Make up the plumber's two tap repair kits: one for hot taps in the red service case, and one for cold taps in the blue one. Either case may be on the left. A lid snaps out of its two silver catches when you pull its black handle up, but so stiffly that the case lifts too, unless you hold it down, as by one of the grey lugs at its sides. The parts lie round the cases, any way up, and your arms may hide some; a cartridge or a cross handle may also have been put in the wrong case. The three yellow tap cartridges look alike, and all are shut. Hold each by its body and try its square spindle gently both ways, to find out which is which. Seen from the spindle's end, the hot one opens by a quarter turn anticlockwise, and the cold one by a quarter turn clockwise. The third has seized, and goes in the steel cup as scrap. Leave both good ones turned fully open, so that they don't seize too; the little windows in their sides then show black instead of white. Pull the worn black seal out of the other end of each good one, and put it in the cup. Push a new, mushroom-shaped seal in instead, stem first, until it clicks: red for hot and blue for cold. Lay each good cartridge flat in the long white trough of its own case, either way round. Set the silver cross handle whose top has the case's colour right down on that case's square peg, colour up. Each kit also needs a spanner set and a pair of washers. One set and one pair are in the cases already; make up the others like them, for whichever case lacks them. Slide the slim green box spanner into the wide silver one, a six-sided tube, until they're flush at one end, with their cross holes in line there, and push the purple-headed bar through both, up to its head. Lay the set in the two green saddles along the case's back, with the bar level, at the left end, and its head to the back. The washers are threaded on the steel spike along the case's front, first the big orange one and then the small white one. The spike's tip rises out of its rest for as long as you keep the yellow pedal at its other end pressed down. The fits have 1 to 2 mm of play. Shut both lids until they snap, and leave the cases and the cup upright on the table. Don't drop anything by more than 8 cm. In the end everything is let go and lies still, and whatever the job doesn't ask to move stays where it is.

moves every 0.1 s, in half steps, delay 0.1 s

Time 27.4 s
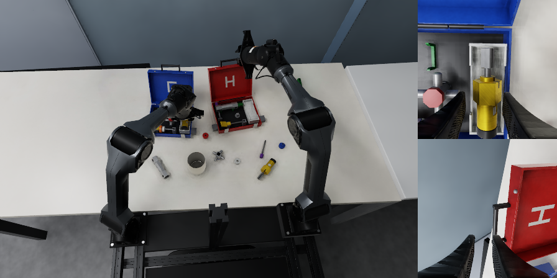C562 R526676435467565569510575434020 L473723391500597524600502494040

L507508514
L505498511
L505496511
L506496508
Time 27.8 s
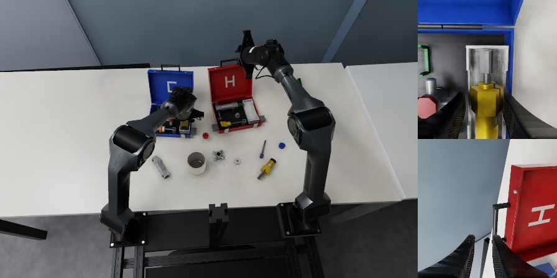C562 R526676435467565569510575434020 L474725391500597524600502494040

L506496508
L504496507
L503496505
hold
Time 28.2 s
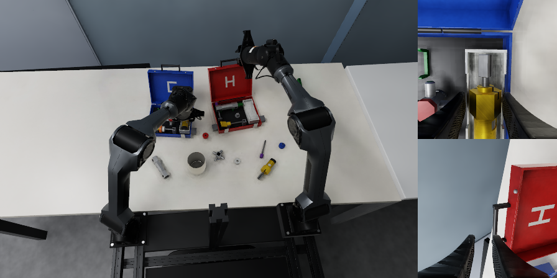C562 R526676435467565569510575434020 L474725392501597526600501494040

L501498502500500500478
L501498502500500500478
L501498502500500500487
L501498502500500500487
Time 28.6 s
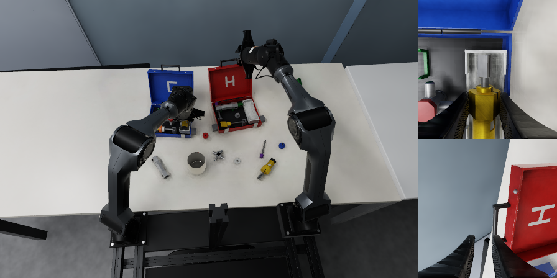C562 R526676435467565569510575434020 L474725392501597526600501494033

L501498502500500500487
hold
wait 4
R498504461498486489500 L501474497502502499490
R494506420495472482500 L502450496504504499490
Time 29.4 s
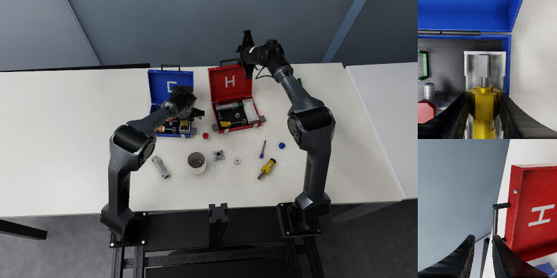C562 R526676433467565568512574434020 L474725393501597526600501494033

R491506379495452472500 L523422484527532497490
R489506358495438467500 L546400476548560492490
R488510346499426467500 L566404470565584490490
R488512342503420469500 L581416467573594490490
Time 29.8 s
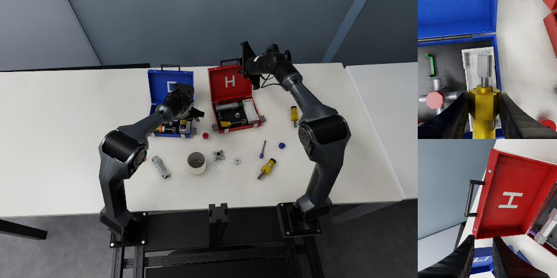C562 R526676412459572556542570442020 L478713389511591541596501471033

R487512340509416474500 L588426462575596490490
R489510341514414478500 L590430459577594489490
R492508344518418483500 L597428454579592485490
R493508346519422489500 L601426449580590482490
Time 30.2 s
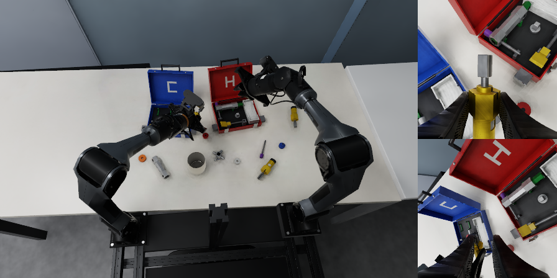C562 R523676386446574539571566475020 L490706383542570558569517430033

R493506365517438493500 L603422442579586478490
R494506384513450498500 L605418437579584474490
R495502428507472500500 L597418437571574469490
R495502465501486502500 L591424439561564469490
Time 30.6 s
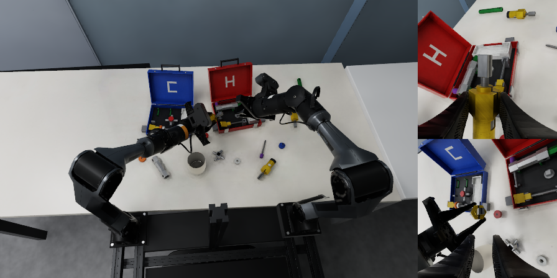C562 R522676366437572529576565504020 L507696374576540552534543417033

R498502487 L558450456538538477490
R497504492 L528470474520520487490
R499504491 L508482487507508493490
R500504493 L503490491503504493490
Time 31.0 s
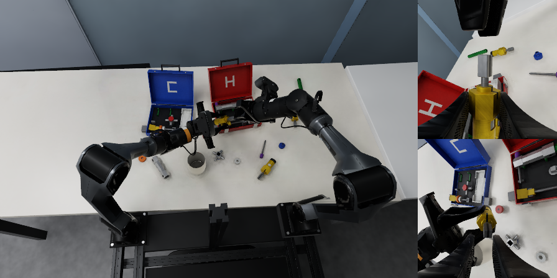C562 R522676365436572529576565506020 L514691370586527544524554419033

R498504494 L503490493503502493490
R501502497 L501490494503502493490
L501492497
L500494500
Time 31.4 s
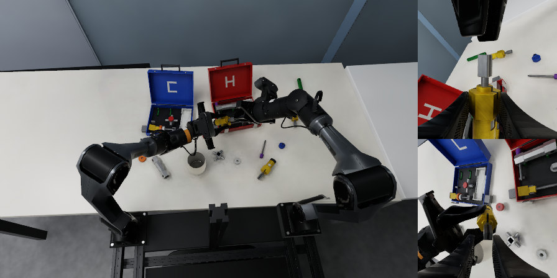C562 R522676365436572527575565505020 L514690369587525543524554420033

hold
hold
hold
hold
